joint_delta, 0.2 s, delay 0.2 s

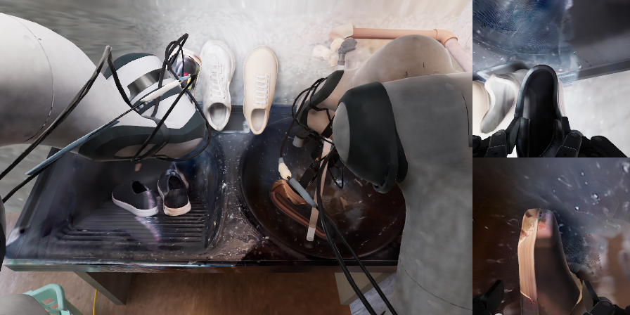R joints 14 30 -18 -119 34 127 -79, 503 -226 -102, -24 31 -92, 72 -58 -38, 89. L joints -46 -3 31 -133 -135 176 -38, 589 142 151, 75 -26 -61, 37 93 5, 52. Camera -2 7 707, 61 -2 -79, -1 -100 2

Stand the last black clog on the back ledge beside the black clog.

R500500500500500500500499 L499622509616373564483460
